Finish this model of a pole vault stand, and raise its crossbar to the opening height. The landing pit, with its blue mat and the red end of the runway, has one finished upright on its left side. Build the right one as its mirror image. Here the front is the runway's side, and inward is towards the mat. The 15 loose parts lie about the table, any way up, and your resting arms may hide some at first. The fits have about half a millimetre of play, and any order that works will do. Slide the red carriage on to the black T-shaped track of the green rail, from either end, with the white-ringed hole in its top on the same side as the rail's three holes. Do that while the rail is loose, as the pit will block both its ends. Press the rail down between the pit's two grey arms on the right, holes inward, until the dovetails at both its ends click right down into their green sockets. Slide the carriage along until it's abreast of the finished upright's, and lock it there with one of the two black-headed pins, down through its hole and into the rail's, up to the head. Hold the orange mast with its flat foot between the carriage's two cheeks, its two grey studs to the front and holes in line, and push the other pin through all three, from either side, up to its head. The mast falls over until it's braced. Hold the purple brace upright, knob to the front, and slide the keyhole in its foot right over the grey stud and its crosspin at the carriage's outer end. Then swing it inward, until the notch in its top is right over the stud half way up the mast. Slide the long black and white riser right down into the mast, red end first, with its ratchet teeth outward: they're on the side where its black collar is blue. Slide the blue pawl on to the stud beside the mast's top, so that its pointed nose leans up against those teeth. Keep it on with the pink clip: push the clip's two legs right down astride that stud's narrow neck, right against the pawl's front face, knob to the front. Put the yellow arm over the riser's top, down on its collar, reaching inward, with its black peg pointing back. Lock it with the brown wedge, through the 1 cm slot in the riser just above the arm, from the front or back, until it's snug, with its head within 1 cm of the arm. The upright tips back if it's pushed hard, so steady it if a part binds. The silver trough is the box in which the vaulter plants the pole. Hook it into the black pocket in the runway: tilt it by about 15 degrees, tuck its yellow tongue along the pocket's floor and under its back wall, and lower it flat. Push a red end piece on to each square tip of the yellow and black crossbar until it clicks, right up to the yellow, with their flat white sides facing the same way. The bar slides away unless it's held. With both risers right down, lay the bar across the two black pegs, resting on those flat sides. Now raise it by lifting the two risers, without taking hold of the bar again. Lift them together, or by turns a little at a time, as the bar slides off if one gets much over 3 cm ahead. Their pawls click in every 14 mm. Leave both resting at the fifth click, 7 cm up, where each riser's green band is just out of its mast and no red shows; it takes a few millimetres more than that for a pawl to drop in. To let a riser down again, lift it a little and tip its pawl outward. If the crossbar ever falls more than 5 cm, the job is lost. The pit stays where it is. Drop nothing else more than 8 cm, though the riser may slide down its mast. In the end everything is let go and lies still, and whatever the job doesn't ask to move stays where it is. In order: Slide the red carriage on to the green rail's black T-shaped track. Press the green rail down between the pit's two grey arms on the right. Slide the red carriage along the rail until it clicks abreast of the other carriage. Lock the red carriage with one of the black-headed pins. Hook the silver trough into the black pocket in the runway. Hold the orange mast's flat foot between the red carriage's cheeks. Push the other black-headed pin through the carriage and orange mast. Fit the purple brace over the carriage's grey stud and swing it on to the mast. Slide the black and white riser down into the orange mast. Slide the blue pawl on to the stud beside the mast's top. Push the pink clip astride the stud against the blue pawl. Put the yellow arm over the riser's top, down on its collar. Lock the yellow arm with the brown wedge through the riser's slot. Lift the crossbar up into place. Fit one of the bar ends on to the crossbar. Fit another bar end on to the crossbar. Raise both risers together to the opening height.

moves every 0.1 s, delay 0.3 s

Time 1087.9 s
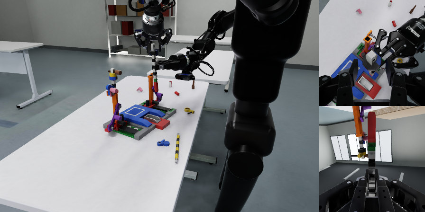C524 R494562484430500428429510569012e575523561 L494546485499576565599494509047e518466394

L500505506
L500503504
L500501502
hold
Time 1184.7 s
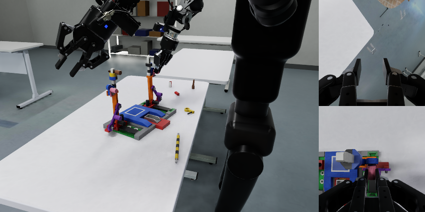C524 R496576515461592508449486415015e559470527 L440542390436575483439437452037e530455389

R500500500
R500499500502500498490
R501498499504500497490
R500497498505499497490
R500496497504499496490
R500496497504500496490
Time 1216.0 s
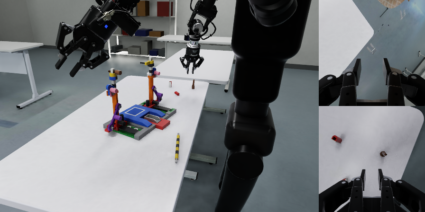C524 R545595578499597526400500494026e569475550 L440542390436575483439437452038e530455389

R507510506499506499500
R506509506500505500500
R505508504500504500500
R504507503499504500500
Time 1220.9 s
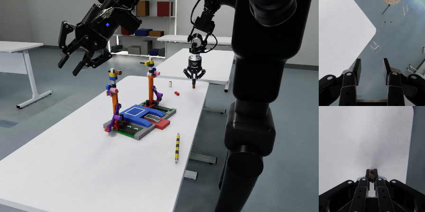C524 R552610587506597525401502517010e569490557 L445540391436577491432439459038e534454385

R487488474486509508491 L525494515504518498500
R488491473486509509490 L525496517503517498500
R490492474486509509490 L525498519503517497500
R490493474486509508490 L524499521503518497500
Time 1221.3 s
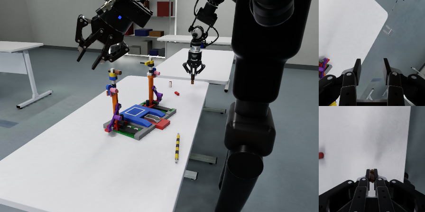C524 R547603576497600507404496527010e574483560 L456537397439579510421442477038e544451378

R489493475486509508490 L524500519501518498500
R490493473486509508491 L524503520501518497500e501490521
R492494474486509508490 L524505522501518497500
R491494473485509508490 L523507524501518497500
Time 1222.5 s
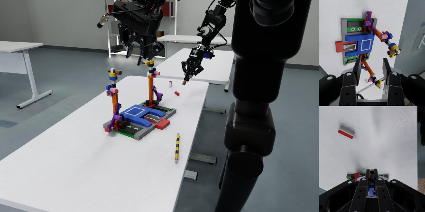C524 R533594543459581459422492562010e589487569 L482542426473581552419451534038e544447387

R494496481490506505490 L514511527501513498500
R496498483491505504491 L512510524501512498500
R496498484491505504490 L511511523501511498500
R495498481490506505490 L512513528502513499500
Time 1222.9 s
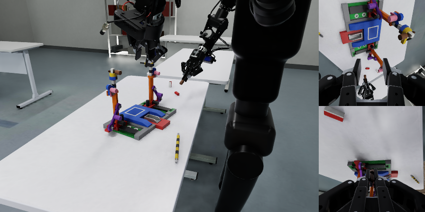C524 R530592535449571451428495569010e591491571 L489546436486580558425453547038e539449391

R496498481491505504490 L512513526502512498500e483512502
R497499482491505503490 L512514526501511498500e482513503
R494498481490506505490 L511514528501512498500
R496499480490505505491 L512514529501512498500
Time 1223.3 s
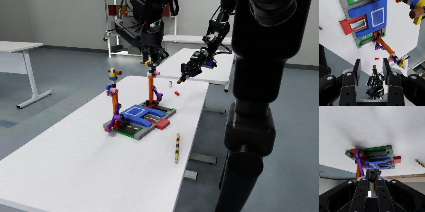C524 R527590527440560447434500575010e590496572 L494551447498579561434453558038e532452395

R497499480490505504490 L512516529501512498500
R496499481491505504491 L512517530501512498500e481519514
R496499481491505504490 L511517531501512498500e481521513
R499500487494503502491e504516501 L507511518501507499500
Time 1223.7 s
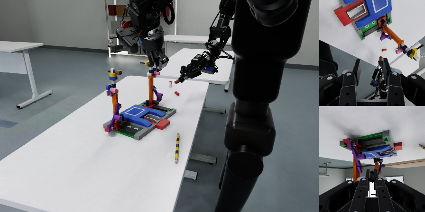C524 R524588520431546445440506580010e589502572 L498556459510578562443453568038e525458399

R499501486494503502490e506517501 L507511518501507499500
R497499487492505503490 L508514526501510498500
R497500482490505504490 L511517531501512498500
R498501488494503502491 L508512519500507499500e489518507
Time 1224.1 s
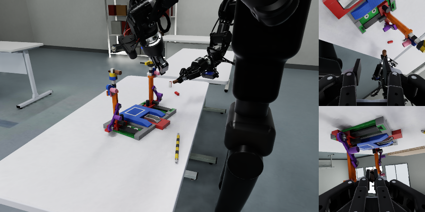C524 R521586514425536445445511583010e588509571 L502562468520577561452453574038e519465405

R499502486494502502490e508520499 L507512518500506499500e490519504
R495497486493504504490e511524498 L504512522502507498500
R500503488493505502491 L507513522501507498500
R499502489494503502490 L506511517500506499500
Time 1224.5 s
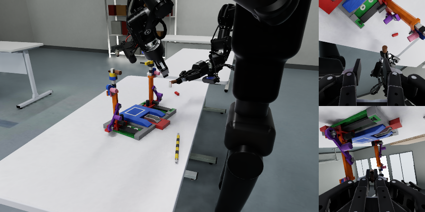C524 R518584507420524445448517584010e588517570 L505567478529575559461453579038e514472412

R499502492497501501491 L504507511500504500500e495513503
R498501493497502501491e512516498 L503506509500503500500e495512500
R497499492496503502490e515520497 L501504509501502499500
R502504494496503501491 L502505508501503499500
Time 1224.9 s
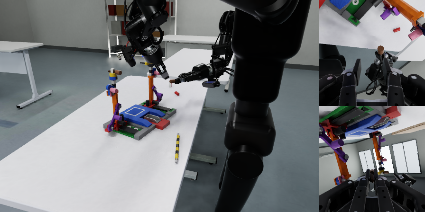C524 R518584503417517447451522584010e591525569 L507571486535575557467453582038e512478416

R501503493497502501490 L503505507
R498500493497502501490 L502504506500502500500
R498500494497501502491e512515496 L502504506
R498500494497501502491e515517495 L502504507500502499500
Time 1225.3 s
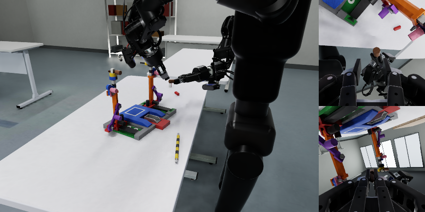C524 R517583500414512450454525585010e594531568 L507573489537574557469452582038e511482418

R502505497497502499491 L502503506
R502503497 L501502503e498505498
Le498503496
hold
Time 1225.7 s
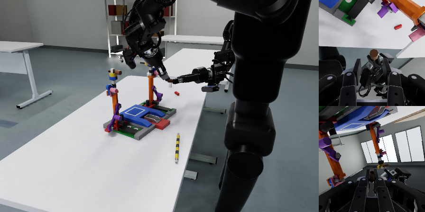C524 R516582498413508451455528585010e596535566 L508574491539573556471452583038e510484420

hold
hold
hold
hold
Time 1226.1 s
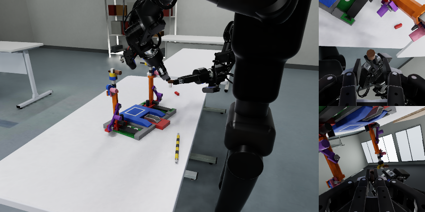C524 R516583497413508451455529585010e597535566 L508574491539573556471453583038e510486419

L501502501
L502504503
L503504504500500501500
L503504504
L505504505
L504504504
L504505504
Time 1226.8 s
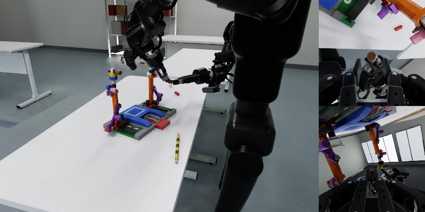C524 R516583497413508451455529585010e597536566 L508576492538574555471452583038e510486420

L503505505499500501500
L503504505
L504503505e498507499
L504505505e497509498
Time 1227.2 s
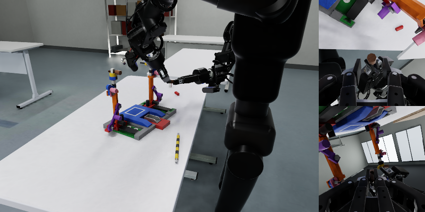C524 R516583497413508451455529585010e597536566 L509578493537575555471453584038e510487421

L503503502
L502503502
L503504504
L503503504
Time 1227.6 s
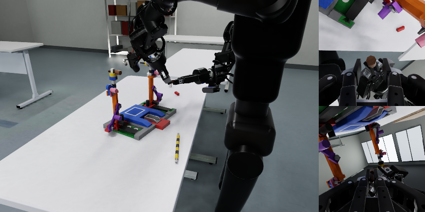C524 R516583497413508451455529585010e597536566 L511579495537575554472453584038e510489421

L503503504
L503505505
L503504504
L502501502
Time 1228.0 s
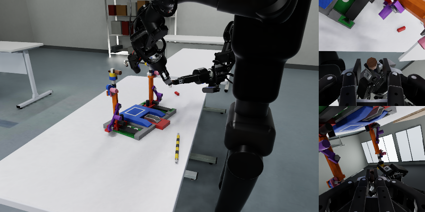C524 R516583497413508451455529585010e597536566 L511581496537575554472453584038e510490422

hold
hold
hold
L501499501501500500462
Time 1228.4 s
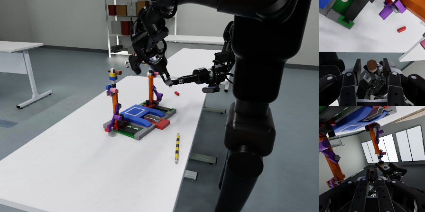C524 R516583497413508451455529585010e597536566 L512582496538575554472453584038e510491423

L501500501501501500462
L500500500500500499477
L500500500500500499484
L500500500500500500484
L500500500500500500484
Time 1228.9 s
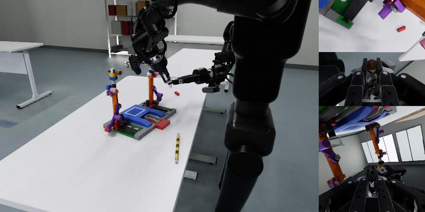C524 R515583498413507451455529585010e597536566 L512582497538575555472453584017e510491423

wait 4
R500500500501500500522
R500500500501500500522
R500500501500500500516
hold
hold
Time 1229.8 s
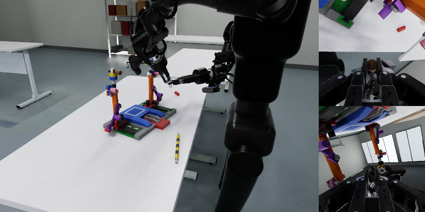C524 R516583497413508451455528585028e597535566 L512582497538575555472453584017e510491423

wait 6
R503500501
R507499503
R511499505
R513500507e521502503
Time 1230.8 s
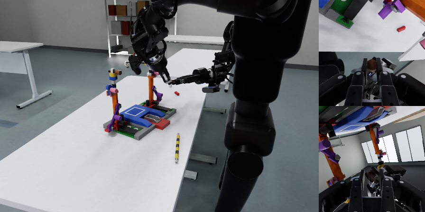C524 R516583498413508451455528585030e598535566 L512582497538574555471453584017e510491423

R509500504e521504501
R510503505
R509501503
R508500504
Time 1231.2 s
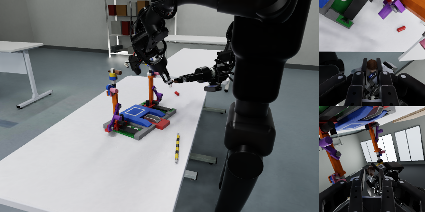C524 R519582500413508451455528585030e602535567 L512582497538574555471453584017e510491423

R508499503
R508499503e515502500
R507500502e517503499
R508503503
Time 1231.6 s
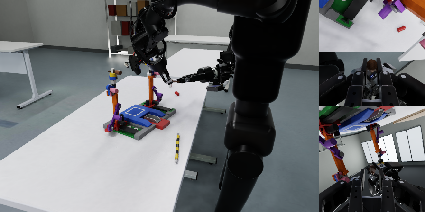C524 R523582502413508451455528585030e606535568 L512582497538574555471453584017e510491423

R505501501
hold
R500498499
R500499499
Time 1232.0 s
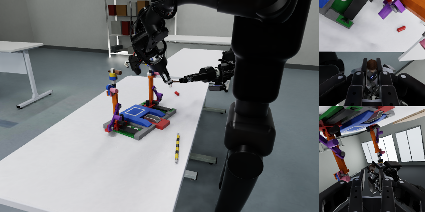C524 R525582503413508451455528585030e610535568 L512582497538574555471453584017e510491423

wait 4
R503499501 L500500500505501503490
R506499502 L499500500510502505490
R507500504 L500501498510501504490
R507501504 L500501499510501504490
R505501503e512502499 L500500499506500503490
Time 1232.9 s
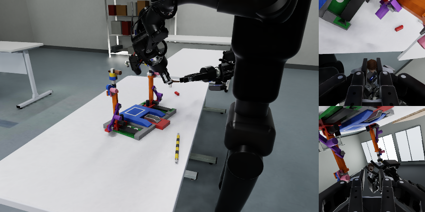C524 R526582503413507451455528585030e611534568 L512582497536572560476446580017e509491421

R506501503e514502498 L499500499506500502490e497508486
R509503504 L499499500509501504490e496511483
R506502503 L498500500507500502490
R502500502 L500500500503500500490
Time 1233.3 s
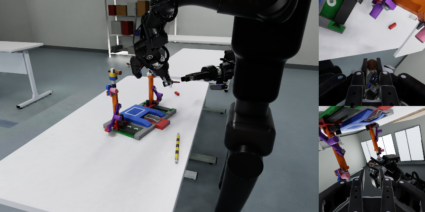C524 R528581504413507451455528585030e614534568 L512582497534567566481436574017e508493416

hold
hold
hold
hold
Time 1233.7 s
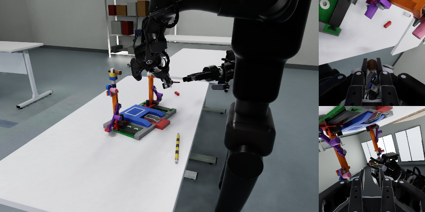C524 R529582505413508451455528585030e615534568 L512582497533563570482431570017e507495413

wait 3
L500486500500496497490
L499473501500492494490
L498463501500490491490
L498459501501488489490
L498460501501486489490
L498463500500486488490
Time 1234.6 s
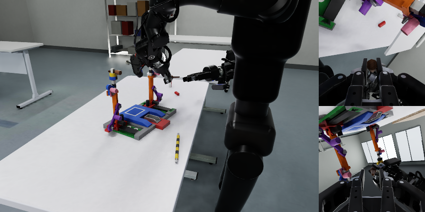C524 R529582505413508451455528585030e616533568 L512573497531560574468434568017e508490409

L499465500500487488490
L498467501500487489490
L500470501501487489490
L500472501501487488490e506491481
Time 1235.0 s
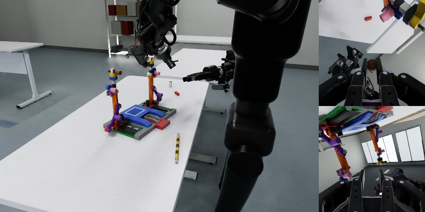C524 R529582505413508451455528585030e616533568 L511557498525554580443441557017e510481403

L499475500500487488490e505493482
L499476501501487488490
L500479501501487488490
L499481501500486488490
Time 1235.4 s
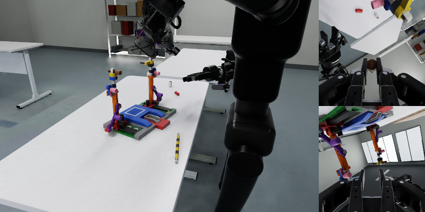C524 R529582505413508451455528585030e616533568 L510546499517550585423453543017e513476396

L499483501500486488490
L500485501501487488490
L500489501501487488490
L499490501501487489490
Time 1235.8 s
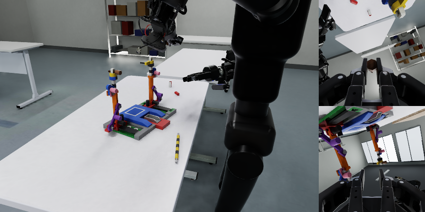C524 R529582505413508451455528585030e616533568 L509538499508548588408469525017e515473392

L500493502501487489490
L500495502500486488490
L500498501500487487490
L500498501501487488490
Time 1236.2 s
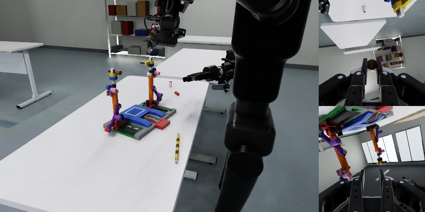C524 R529582505413508451455528585030e616533568 L508534500498546589401486505017e516472389

L500502501501486488490
L501505501500487488490
L501508502500488488490
L501508503501487488490e493510505
